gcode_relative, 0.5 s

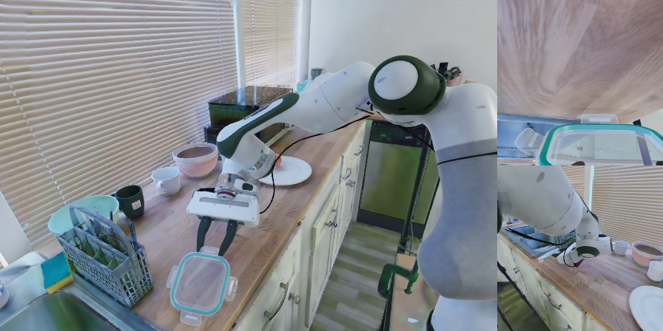R 538 87 321, -21 90 -38, -97 -23 -1, 50. Camera 193 469 813, 44 -77 -46, -88 -47 -5

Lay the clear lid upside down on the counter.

G91 G1 X3.6 Y-17.2 Z-24.1 A-3.0 B-0.8 C0.0 S44.2
